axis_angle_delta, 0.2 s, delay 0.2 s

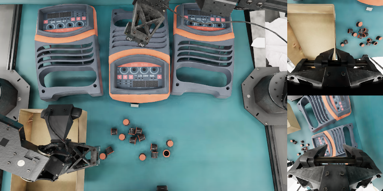R 156 -5 212, 13 35 -93, 95 -33 1, 63. L -176 162 106, 0 -5 -100, 0 -100 5, 2. Camera -128 -12 675, 20 -2 -98, -2 -100 1

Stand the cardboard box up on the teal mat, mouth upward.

right rotation: 0.39 -0.78 0.49 0.1
left position: -0.1 0.9 -2.3; rotation: 0.87 -0.36 0.35 2.3; gripper: 0.0
